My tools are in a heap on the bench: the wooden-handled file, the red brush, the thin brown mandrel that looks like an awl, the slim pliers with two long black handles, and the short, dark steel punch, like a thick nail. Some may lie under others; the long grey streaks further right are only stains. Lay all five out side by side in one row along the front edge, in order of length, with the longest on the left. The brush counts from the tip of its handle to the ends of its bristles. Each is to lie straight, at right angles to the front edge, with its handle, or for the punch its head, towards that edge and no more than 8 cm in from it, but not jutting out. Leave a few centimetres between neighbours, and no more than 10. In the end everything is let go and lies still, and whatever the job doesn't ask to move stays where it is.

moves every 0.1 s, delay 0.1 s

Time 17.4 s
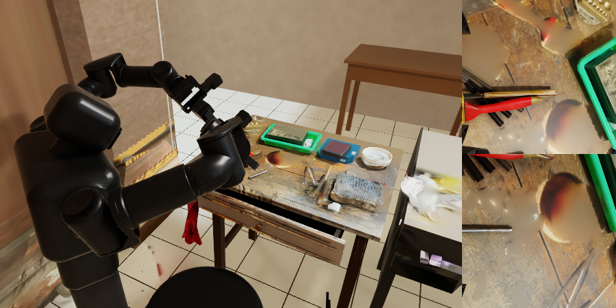C532 R518677512554576537556500417082e494605408 L488654538547583531555500416080e381606546

R508512506500500500460
R508512506500500500468
R508512506500500500478
R508512505500500500489
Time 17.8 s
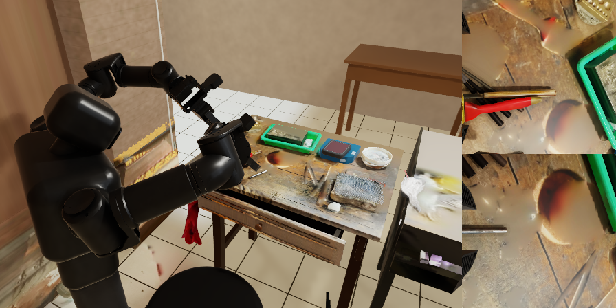C532 R522681515554576537556500417034e494608411 L488654538547583531555500416080e381606546

R508512505e501514505
R506508503e501513503
R504509503
R505510504
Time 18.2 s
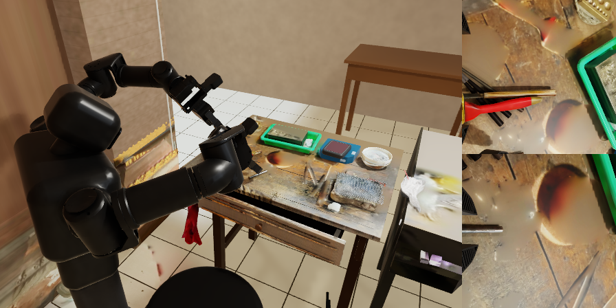C532 R524685516554576537556500417027e494612413 L488654538547583531555500416080e381606546

R503509503
R501509501
R500510501
R499510500
